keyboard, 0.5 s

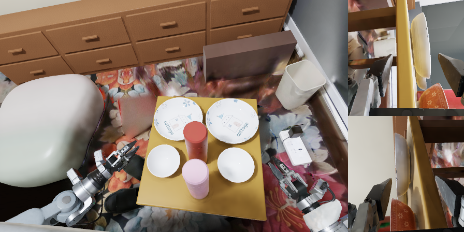R 231 681 208, -44 9 90, 9 99 -5, 58. L -232 689 293, 72 2 70, 10 -99 -7, 58. Camera 1052, -11 85 51, 99 13 0

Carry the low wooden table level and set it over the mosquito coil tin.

R> r1 w1
